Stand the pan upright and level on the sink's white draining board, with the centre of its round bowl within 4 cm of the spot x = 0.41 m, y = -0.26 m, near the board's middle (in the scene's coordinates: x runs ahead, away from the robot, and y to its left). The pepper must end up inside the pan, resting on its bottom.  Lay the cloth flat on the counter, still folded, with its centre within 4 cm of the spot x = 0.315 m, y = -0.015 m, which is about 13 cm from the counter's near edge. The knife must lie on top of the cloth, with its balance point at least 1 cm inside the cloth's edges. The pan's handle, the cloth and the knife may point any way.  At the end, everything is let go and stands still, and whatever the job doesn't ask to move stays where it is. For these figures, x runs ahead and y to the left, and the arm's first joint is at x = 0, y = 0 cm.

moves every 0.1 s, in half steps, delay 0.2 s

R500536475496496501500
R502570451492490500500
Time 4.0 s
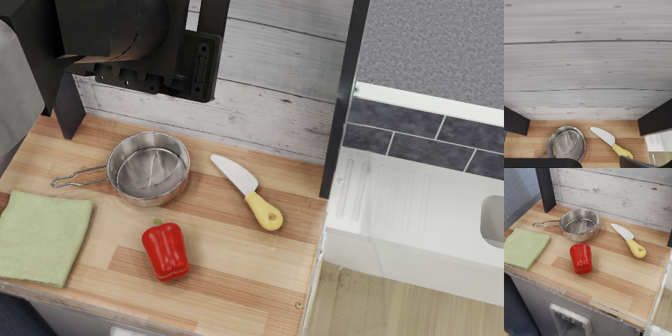C555 R484595343520569569597498474073

R492608432487478501500
R486628431485466500500
R478628439488456497500
R471624441493448496500
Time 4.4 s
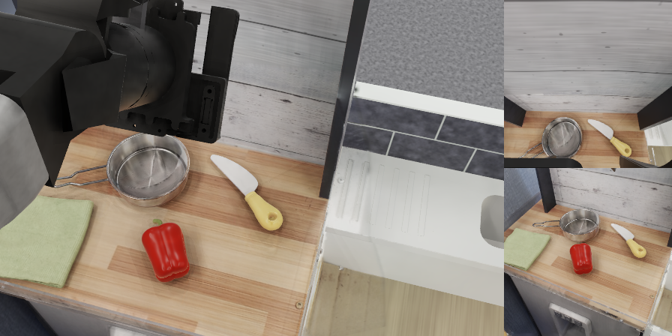C555 R485603337518569570598497478073

R469608449500442494500
R468596453504440493500
R466596461499442496500
R464602464494444500500
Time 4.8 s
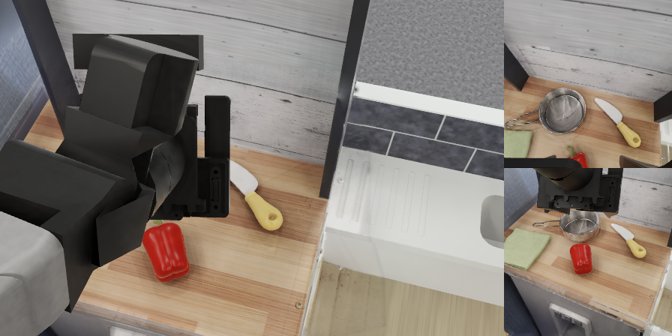C555 R483620328505569572600494499073

R467572482499450498494
R470542495505454495494
R477518501507466496500
R483518496502478499500
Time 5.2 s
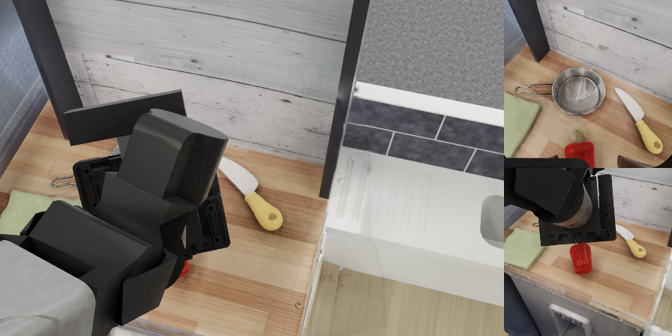C555 R479631325489569572597491523066

R486524490497488503500
R488526489495494505500
R489526487493496504500
R491526487493498504500
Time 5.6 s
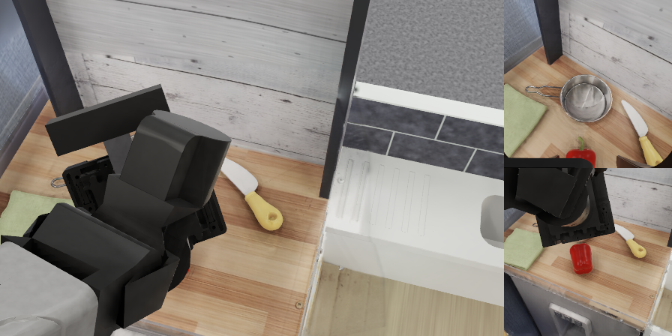C555 R478630326484565574594487532066

R491522487495498503500
R494516490
R497506495
hold
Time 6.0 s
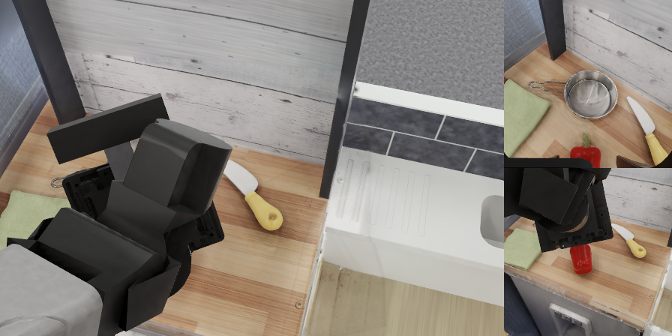C555 R477633325482567572594489534066

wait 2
R501520496493500504500
R500542492485498509500
R499558489481496510500
R496558491481494510500
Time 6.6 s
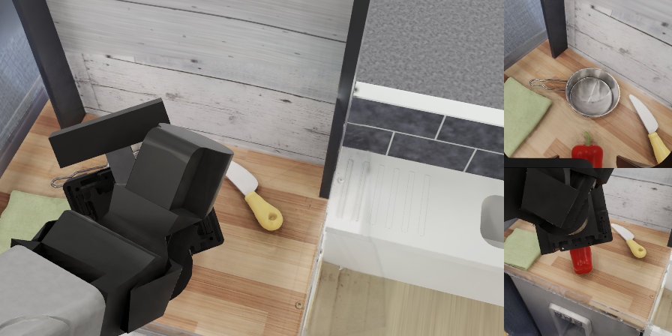C555 R477634324481568571594491534066

R497544495486496507500
R498532500491498504500
R501516504
R500510502
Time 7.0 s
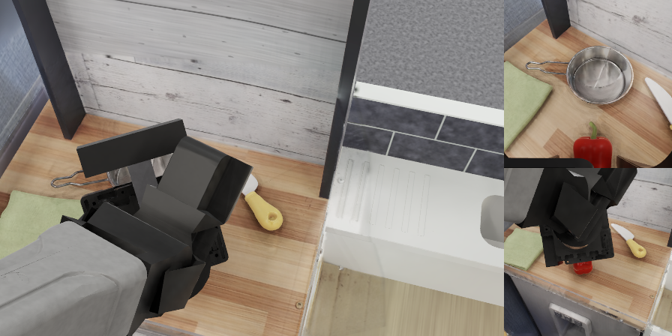C555 R476643323476574563593500536066

R500506502498498501464
R500504502500498500464
R500502502500498500478
R500502500500500500493
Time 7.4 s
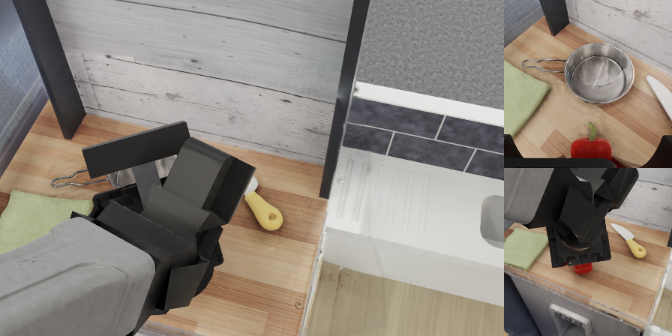C555 R477645323475574562593500537045

R498502500498500501493
R498502500498500501493
R502472507510500494490
R505442512519500488490
R497410522529496484504
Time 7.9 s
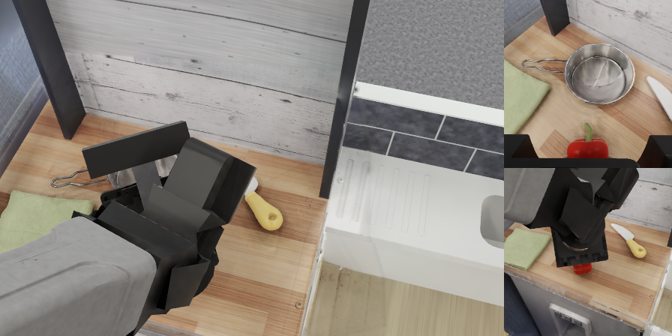C555 R477645323475574563593500537037

R487396528531494483500
R474410545523500491500
R468420562517510496500
R472456578503528505500
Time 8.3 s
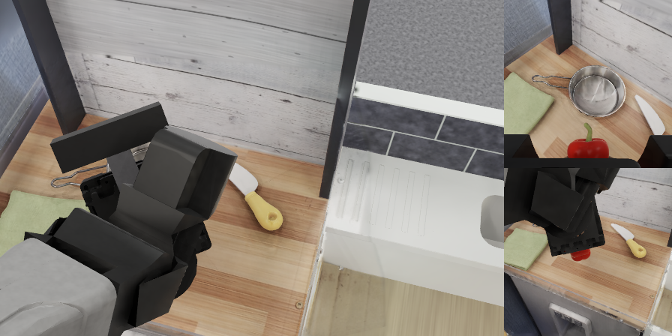C555 R475634325478567571591489539037

R479486583491544510500
R489502584488556514500
R498502582490562514500
R509502570493564513500
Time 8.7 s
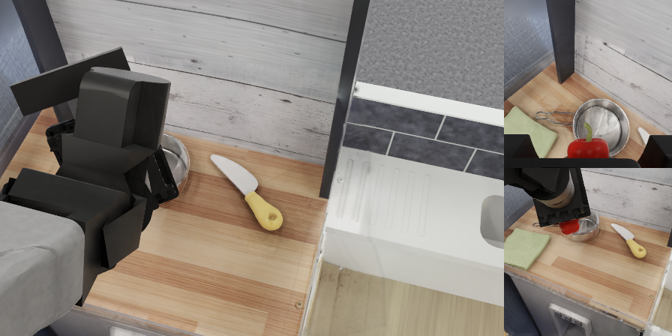C555 R468630337481566573593490534037

R517506558495562511500
R524500543502556509500
R529488534507548506500
R522478528510534502500
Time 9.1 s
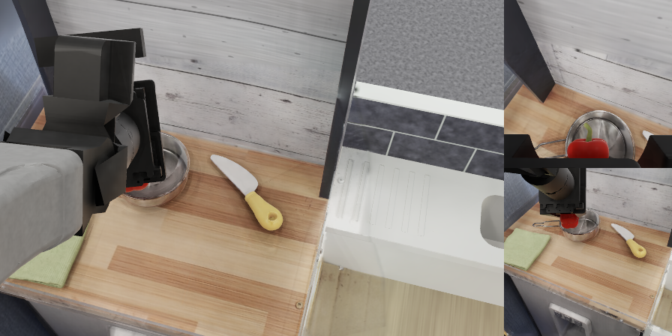C555 R467635347495570571599497510037

R513476524508522500500
R507478520506514500500
R503478519506508500500
R503476519506506500500
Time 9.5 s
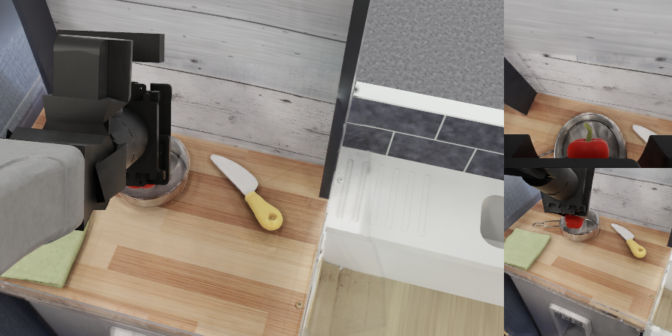C555 R470636348505570571600498495037

R501476521506506500500
R502480517506504500500
R500492506
hold
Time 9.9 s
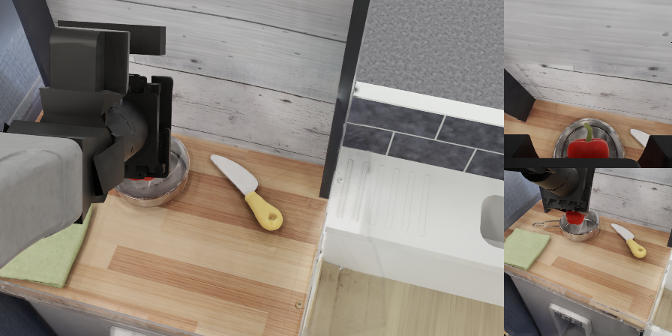C555 R471633350507568573600498492037

hold
hold
hold
R499524496494500500500
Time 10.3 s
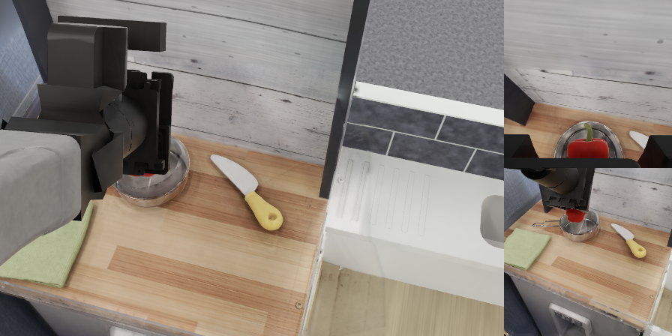C555 R471633351507568573600498491037

R498548491487498501500
R497564487481500501500
R496568484481500501500
R497554487485500500500
R499544489489500501500
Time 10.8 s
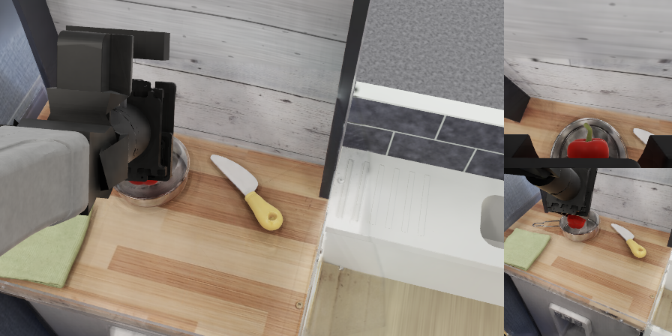C555 R471639351507572569600498491037

R500530490494500500500
R500522490
R499516487496500501518
R500518485494500500518
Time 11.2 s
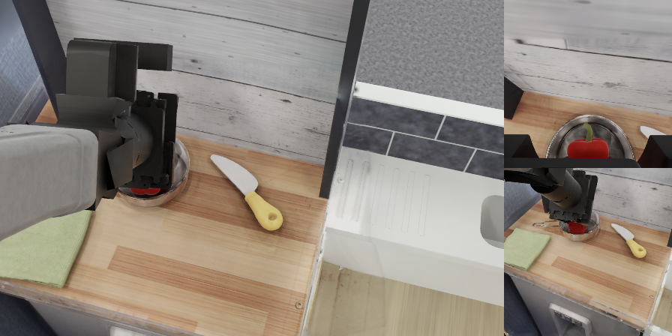C555 R471644351507574567600498492037

R500518484494500500512
R500518485494500500500
R500516485
R500514485
